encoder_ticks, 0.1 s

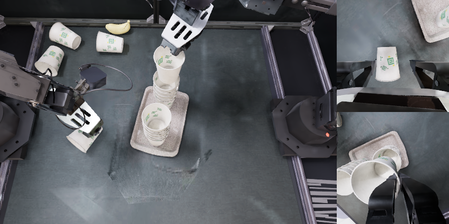R joints -16 4 -5 2 76 20, 117 -46 249, 6 27 -96, 83 -55 -10, 1. L joints -8 -12 41 10 55 -64, -16 188 104, 11 -13 -98, -61 -79 4, 62. Camera -244 0 711, 40 -5 -92, -2 -100 5
1870,2096,1993,2069,2908,2270,1,1961,1912,2520,2167,2668,1323,62

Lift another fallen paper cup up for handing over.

1867,2098,1987,2068,2909,2275,0,1982,1928,2535,2147,2661,1340,63
